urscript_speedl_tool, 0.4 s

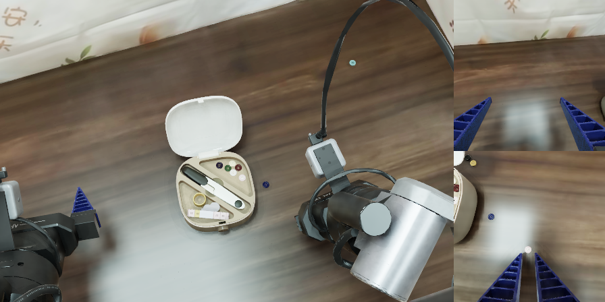R 147 856 238, -19 88 44, 92 -1 40, 21. L -260 766 217, -13 57 81, 99 -2 17, 103. Camera 881, 0 94 35, 100 0 0

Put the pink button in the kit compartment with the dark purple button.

speedl(in_tool([0.000, 0.000, 0.012, 0.00, 0.00, 0.00]), a=5) # right
rq_move(202) # right
speedl(in_tool([0.000, 0.000, 0.000, 0.00, 0.00, 0.00]), a=5) # left
rq_move(0) # left
